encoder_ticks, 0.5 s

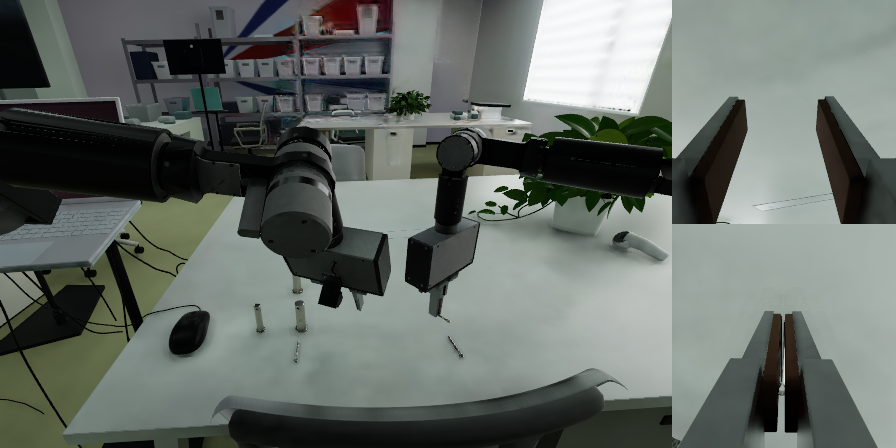R joints 21 86 -12 -59 113 92 16, 601 -183 60, 0 0 -100, 62 -78 0, 2. L joints -41 101 11 -83 -109 69 112, 550 -19 123, 39 -17 -91, 40 92 0, 30. Torso joints 305. Base. Camera 121 -1 458, 91 0 -42, -1 -100 -2
2290,3031,1914,1375,3337,3098,2224,2,1584,3192,2169,1105,803,2836,3320,30,305,0,0,2048

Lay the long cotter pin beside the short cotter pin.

2309,3161,1900,1504,3385,3115,2669,0,1581,3208,2160,1120,799,2837,3331,28,305,0,0,2048
